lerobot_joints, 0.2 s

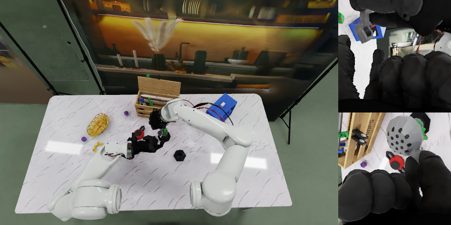R joints -22 -57 17 -101 -40 -41 48, 408 -23 223, -25 -26 -93, -45 -82 35, 8, tips 8 -136 187, 9 -166 189, 10 -130 121, 20 -128 110, 29 -125 98. L joints 92 -46 -61 -116 151 3 50, 349 -3 234, 82 -41 -41, -25 -89 38, 39, tips -49 130 184, -45 190 185, -16 137 116, -2 136 108, 9 134 100. Camera -108 -41 1298, 50 -2 -87, -4 -100 0
{"right_j1.pos": -21.6, "right_j2.pos": -57.1, "right_j3.pos": 16.9, "right_j4.pos": -101.2, "right_j5.pos": -39.7, "right_j6.pos": -41.4, "right_j7.pos": 48.0, "right_grip.pos": 9, "right_thumb_x.pos": 7.9, "right_thumb_y.pos": -136.5, "right_thumb_z.pos": 187.0, "right_index_x.pos": 8.8, "right_index_y.pos": -166.0, "right_index_z.pos": 188.8, "right_middle_x.pos": 10.1, "right_middle_y.pos": -129.8, "right_middle_z.pos": 121.1, "right_ring_x.pos": 20.2, "right_ring_y.pos": -127.7, "right_ring_z.pos": 110.4, "right_little_x.pos": 28.8, "right_little_y.pos": -125.0, "right_little_z.pos": 97.9, "left_j1.pos": 92.0, "left_j2.pos": -46.3, "left_j3.pos": -61.1, "left_j4.pos": -116.1, "left_j5.pos": 150.7, "left_j6.pos": 3.3, "left_j7.pos": 50.5, "left_grip.pos": 39, "left_thumb_x.pos": -49.0, "left_thumb_y.pos": 130.4, "left_thumb_z.pos": 183.8, "left_index_x.pos": -44.7, "left_index_y.pos": 189.7, "left_index_z.pos": 184.6, "left_middle_x.pos": -16.1, "left_middle_y.pos": 136.5, "left_middle_z.pos": 116.2, "left_ring_x.pos": -1.9, "left_ring_y.pos": 136.2, "left_ring_z.pos": 108.0, "left_little_x.pos": 9.5, "left_little_y.pos": 133.9, "left_little_z.pos": 100.1}

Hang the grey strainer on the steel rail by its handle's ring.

{"right_j1.pos": -21.6, "right_j2.pos": -57.1, "right_j3.pos": 16.9, "right_j4.pos": -101.2, "right_j5.pos": -39.7, "right_j6.pos": -41.4, "right_j7.pos": 48.0, "right_grip.pos": 0, "right_thumb_x.pos": 7.8, "right_thumb_y.pos": -136.5, "right_thumb_z.pos": 187.0, "right_index_x.pos": 8.5, "right_index_y.pos": -166.4, "right_index_z.pos": 189.1, "right_middle_x.pos": 10.1, "right_middle_y.pos": -129.8, "right_middle_z.pos": 121.1, "right_ring_x.pos": 20.1, "right_ring_y.pos": -127.6, "right_ring_z.pos": 110.3, "right_little_x.pos": 28.8, "right_little_y.pos": -125.0, "right_little_z.pos": 97.9, "left_j1.pos": 86.9, "left_j2.pos": -50.1, "left_j3.pos": -58.7, "left_j4.pos": -110.9, "left_j5.pos": 151.5, "left_j6.pos": 2.6, "left_j7.pos": 52.0, "left_grip.pos": 43, "left_thumb_x.pos": -48.4, "left_thumb_y.pos": 130.9, "left_thumb_z.pos": 183.8, "left_index_x.pos": -44.2, "left_index_y.pos": 189.1, "left_index_z.pos": 184.5, "left_middle_x.pos": -16.1, "left_middle_y.pos": 136.5, "left_middle_z.pos": 116.3, "left_ring_x.pos": -1.9, "left_ring_y.pos": 136.2, "left_ring_z.pos": 108.0, "left_little_x.pos": 9.5, "left_little_y.pos": 133.9, "left_little_z.pos": 100.1}
